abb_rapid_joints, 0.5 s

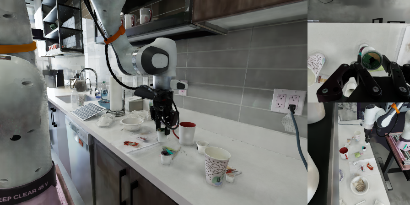R joints -1 -6 3 -149 -1 144 0, 437 16 153, 1 -1 -100, -5 100 -1, 48. Camera 15 -427 396, 63 75 -21, 77 -64 3
MoveAbsJ [-1.0,-6.3,3.2,-149.0,-1.1,144.2,-0.4], vmax, fine, tool0;
g_MoveTo 48.4;

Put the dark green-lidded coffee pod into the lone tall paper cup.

MoveAbsJ [-8.7,1.9,-6.0,-131.6,-0.1,134.1,-17.7], vmax, fine, tool0;
g_MoveTo 33.5;
